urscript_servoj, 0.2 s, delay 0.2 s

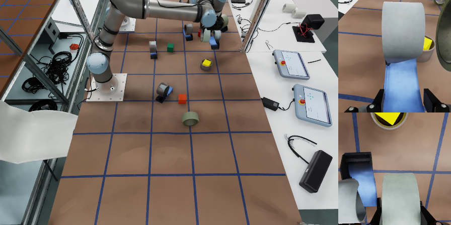R joints 98 -56 66 -101 -71 -265, 691 -52 216, -5 34 -94, -100 -6 3, 49. L joints -90 -138 -75 -53 37 81, 758 25 102, 3 -80 -60, -99 -10 7, 54. Camera 430 -1154 989, -1 50 -86, 100 0 -1
servoj([1.7117, -0.9833, 1.1600, -1.7653, -1.2318, -4.6203]) # right
rq_move(115) # right
servoj([-1.5719, -2.4132, -1.3028, -0.9295, 0.6467, 1.4081]) # left
rq_move(99) # left

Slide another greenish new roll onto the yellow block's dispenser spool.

servoj([1.6997, -0.9162, 1.0691, -1.7333, -1.2130, -4.6326]) # right
rq_move(230) # right
rq_move(217) # left
